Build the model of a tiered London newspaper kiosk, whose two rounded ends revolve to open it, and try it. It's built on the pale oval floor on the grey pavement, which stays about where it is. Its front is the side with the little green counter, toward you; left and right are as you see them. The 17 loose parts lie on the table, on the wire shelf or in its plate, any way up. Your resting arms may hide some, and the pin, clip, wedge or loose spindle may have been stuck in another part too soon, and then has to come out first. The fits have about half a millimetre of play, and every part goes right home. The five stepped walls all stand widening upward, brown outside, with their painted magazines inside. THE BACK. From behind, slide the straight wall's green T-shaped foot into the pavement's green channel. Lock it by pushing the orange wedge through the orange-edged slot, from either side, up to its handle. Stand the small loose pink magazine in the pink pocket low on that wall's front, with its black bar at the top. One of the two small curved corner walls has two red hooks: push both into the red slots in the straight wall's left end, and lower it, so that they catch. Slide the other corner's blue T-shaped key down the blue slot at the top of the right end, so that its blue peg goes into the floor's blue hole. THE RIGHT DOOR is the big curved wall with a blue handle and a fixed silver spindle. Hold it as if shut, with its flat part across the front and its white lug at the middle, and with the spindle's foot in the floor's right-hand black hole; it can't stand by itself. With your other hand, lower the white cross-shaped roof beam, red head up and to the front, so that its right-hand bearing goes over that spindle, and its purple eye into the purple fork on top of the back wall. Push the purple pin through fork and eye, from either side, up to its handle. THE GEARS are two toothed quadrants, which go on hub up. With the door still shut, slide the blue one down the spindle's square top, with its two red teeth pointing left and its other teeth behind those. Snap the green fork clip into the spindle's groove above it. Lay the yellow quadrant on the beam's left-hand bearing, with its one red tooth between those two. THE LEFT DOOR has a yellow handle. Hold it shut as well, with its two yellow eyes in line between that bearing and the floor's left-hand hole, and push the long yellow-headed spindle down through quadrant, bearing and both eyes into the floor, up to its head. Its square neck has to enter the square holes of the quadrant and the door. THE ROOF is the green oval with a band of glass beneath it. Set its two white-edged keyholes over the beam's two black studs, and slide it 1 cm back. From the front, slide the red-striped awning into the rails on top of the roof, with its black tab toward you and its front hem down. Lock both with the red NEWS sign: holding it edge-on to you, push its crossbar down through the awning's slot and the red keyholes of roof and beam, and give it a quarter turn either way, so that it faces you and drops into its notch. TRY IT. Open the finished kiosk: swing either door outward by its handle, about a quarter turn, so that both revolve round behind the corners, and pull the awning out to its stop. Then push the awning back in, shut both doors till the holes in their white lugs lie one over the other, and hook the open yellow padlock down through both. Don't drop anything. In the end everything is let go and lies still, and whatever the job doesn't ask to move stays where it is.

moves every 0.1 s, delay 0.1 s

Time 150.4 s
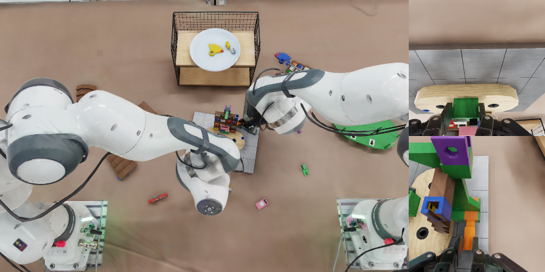C571 R526757352449586506516502599015e599611298 L508753331513570570402500519035e421619297

R484499504 L503504499
R482498504 L505504499
R481498504 L506504498
R481498504 L508504498
R480498504 L509504497
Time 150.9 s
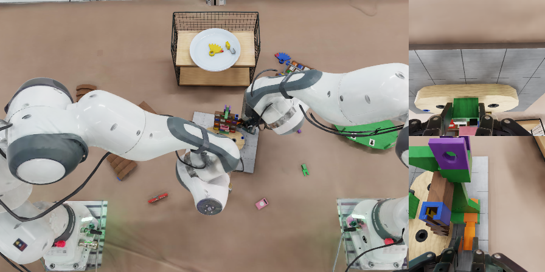C571 R524757353450586506516502599015e599612298 L508753332513570570402500519035e421619297

R482498504 L509504497
R483498503 L509504497
R484498503 L509504497
R486498502 L509504497
R487498502 L509504497
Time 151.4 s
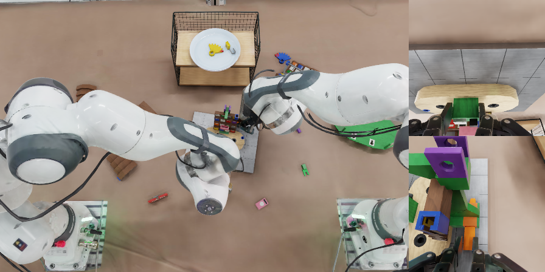C571 R523757353450586506516502599015e598612299 L508753332513570570402500519035e421619297

R487498502 L509504497
R488498502 L509504497
R488498502 L509504497
R488498502 L509504497
R488498502 L509504497
R488498502 L509504497
R488498502 L509504497
R491498501 L507504498
R494498501 L504504498
R496498500 L503504499
R498498500 L501504499
R498498500 L501504499
R498498500 L501504499
R498498500 L501504499
R498498500 L501504499
R498498500 L501504499
R498498500 L501504499
R498498500 L501504499
R498498500 L501504499
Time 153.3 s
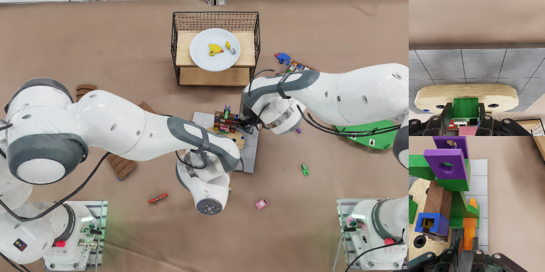C571 R523757353449586507517502599015e598612299 L508753332513570570402500519035e421619297

R498498500 L501504499
R499499500500500500518 L501504499
R500500500500500500518 L501504499
R500500500500500500518 L501504499
R503501500500500499510 L501504499
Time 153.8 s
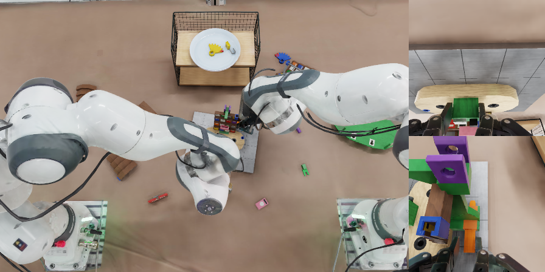C571 R522757353448585507516502599028e598612299 L508753332513570570402500519035e421619297

R507504498 L501504499
R507504498 L501504499
R507504498 L501504499
R507504498 L501504499
R507504498 L501504499
R507504498 L501504499
R507503499 L501504499
R506502499 L501504499
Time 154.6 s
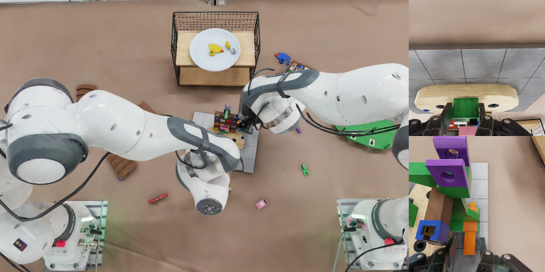C571 R522757353449586507516502599034e598613299 L508753332513570570402500519035e421619297

R504500500 L501504499
R503499500 L501504499
L501504499
L501504499
L501504499
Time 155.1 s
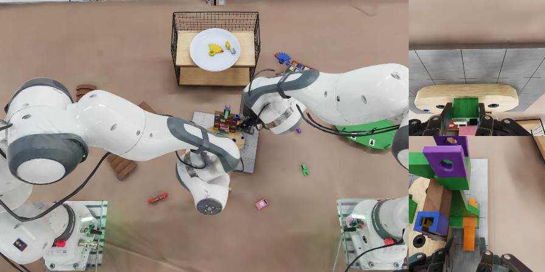C571 R523758353450586507516502599034e598613299 L508753332513570570402500519035e421619297

L501504499
L501504499
L501504499
L501504499
L501504499
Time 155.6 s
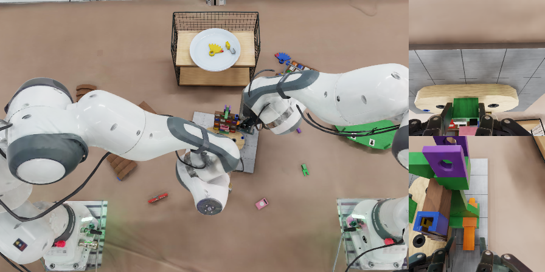C571 R523758353450586507516502599034e598612299 L508753332513570570402500519035e421619297

L501504499
L501504499
L501504499
L501504499
L501504499
L500502499500500500524
L500500500500500500524
L500500500500500500524
L500500500500500500519
L500499501500500500506
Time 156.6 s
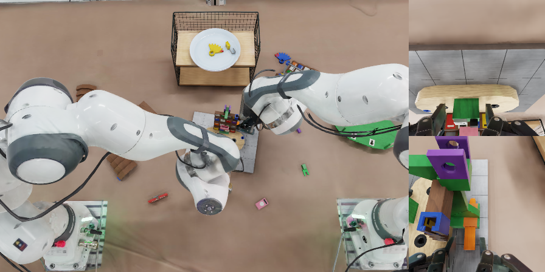C571 R523757353450586507516502599034e598612298 L508753331514570570402500519059e421619297

hold
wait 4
R501498500 L499496498
R502495500 L499494495
R506489499 L497488490
R508484498 L496483484
